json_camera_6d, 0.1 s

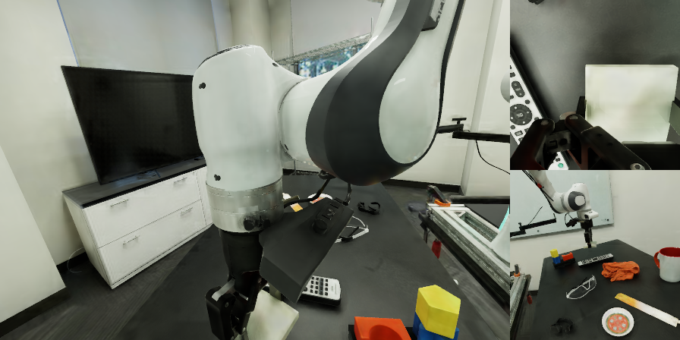R 10 217 293, 11 96 25, -64 26 -73, 77. Camera 360, -12 -95 -28
{"arm": {"position": [0.010, 0.217, 0.293], "rotation": [0.764, 0.081, -0.640, -0.635, 0.265, -0.725], "gripper": 0.077}}

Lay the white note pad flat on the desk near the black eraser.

{"arm": {"position": [0.000, 0.269, 0.306], "rotation": [0.761, 0.093, -0.642, -0.637, 0.296, -0.712], "gripper": 0.037}}
